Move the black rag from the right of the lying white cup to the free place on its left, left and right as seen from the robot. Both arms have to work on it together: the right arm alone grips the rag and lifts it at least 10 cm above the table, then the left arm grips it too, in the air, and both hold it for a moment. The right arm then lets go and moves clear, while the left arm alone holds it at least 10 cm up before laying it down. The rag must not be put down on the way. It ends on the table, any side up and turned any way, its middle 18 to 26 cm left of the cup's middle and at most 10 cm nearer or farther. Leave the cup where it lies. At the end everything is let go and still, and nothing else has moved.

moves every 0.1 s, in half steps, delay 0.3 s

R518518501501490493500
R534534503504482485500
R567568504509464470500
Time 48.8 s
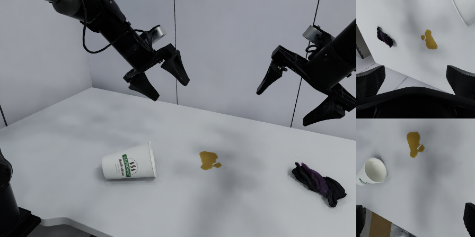C530 R546565372458583536583551478100 L496571407564577496434558548100

R596594506510454458500
R621616509514446451500
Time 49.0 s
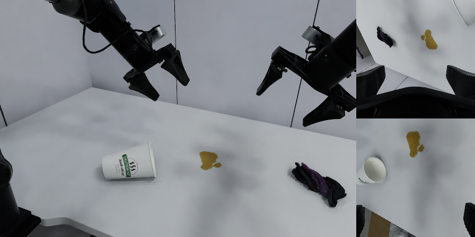C530 R547566372458584535585550482100 L496571407564577496434558548100

R630624509515442450500
R630622509515442450500
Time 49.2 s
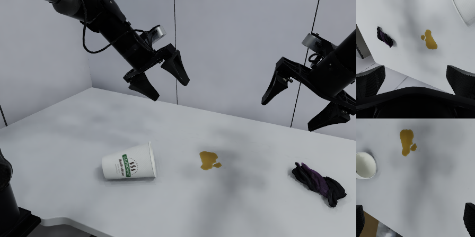C530 R554573373462587532590542494100 L496571407564577496434558548100

R626616509515442450500
R603592508514450457500
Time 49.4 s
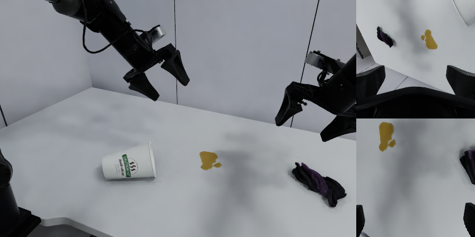C530 R564584373468590529595530509100 L496571407564577496434558548100

R581570506511460465500
R550538505508476477500
